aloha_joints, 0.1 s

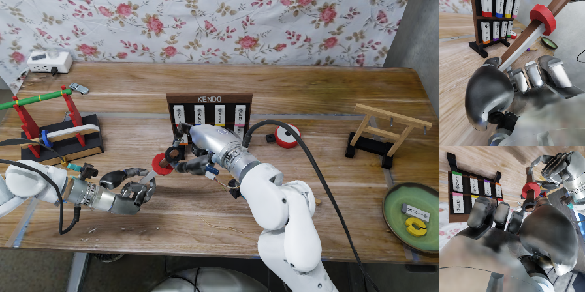R joints -62 -17 -29 -145 -61 -30 48, 436 63 267, 13 82 -56, -99 6 -13, 33, tips 30 -137 246, 29 -183 246, 29 -143 144, 51 -138 138, 63 -148 117. L joints 29 78 55 -105 165 24 46, 470 152 117, 78 -62 -13, -60 -65 -48, 10, tips -39 159 225, -39 180 226, -14 157 133, 6 160 130, 24 168 117. Camera 32 -28 877, 57 0 -82, -1 -100 0
[0.507, 1.359, 0.969, -1.831, 2.873, 0.426, 0.809, 0.11, -0.039, 0.159, 0.225, -0.039, 0.180, 0.226, -0.014, 0.157, 0.133, 0.006, 0.160, 0.130, 0.024, 0.168, 0.117, -1.080, -0.293, -0.498, -2.533, -1.068, -0.517, 0.842, 0.35, 0.030, -0.137, 0.246, 0.029, -0.183, 0.246, 0.029, -0.143, 0.144, 0.051, -0.138, 0.138, 0.063, -0.148, 0.117]

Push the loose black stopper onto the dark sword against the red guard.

[0.507, 1.359, 0.969, -1.831, 2.873, 0.426, 0.809, 0.00, -0.039, 0.158, 0.226, -0.039, 0.180, 0.226, -0.014, 0.157, 0.133, 0.006, 0.160, 0.130, 0.024, 0.168, 0.117, -1.090, -0.286, -0.523, -2.480, -1.067, -0.498, 0.783, 0.17, 0.029, -0.137, 0.246, 0.029, -0.182, 0.246, 0.029, -0.143, 0.144, 0.051, -0.138, 0.138, 0.063, -0.148, 0.117]
